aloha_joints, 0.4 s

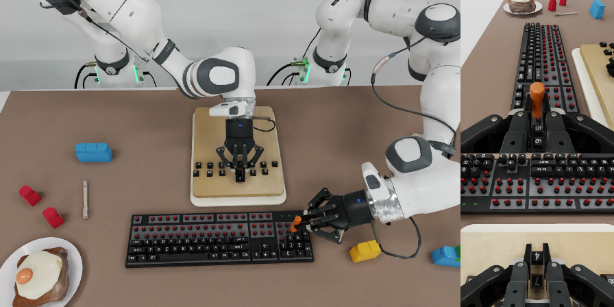R joints -2 35 53 -114 -101 127 115, 547 33 52, 74 0 -67, 0 -100 0, 16. L joints 40 78 -80 -83 18 126 78, 720 160 122, 0 -86 -51, -100 0 0, 14. Camera 1059 -31 876, -58 4 -81, 4 100 2
[0.698, 1.362, -1.394, -1.454, 0.318, 2.206, 1.355, 0.15, -0.038, 0.619, 0.922, -1.996, -1.769, 2.215, 2.014, 0.18]

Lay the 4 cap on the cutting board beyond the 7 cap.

[0.700, 1.357, -1.393, -1.460, 0.319, 2.208, 1.350, 0.00, -0.032, 0.630, 0.917, -1.987, -1.767, 2.214, 2.012, 0.10]
